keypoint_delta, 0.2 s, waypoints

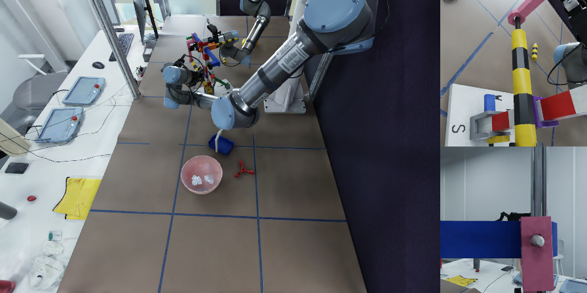R -191 735 1257, -89 -1 -45, -45 -1 89, 18. L -123 809 1065, 36 61 70, 66 -70 26, 22. Camera 1016, -1 82 58, 100 2 0

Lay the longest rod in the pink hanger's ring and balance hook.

R500500500502501496498500504 L498501504486515494516484506
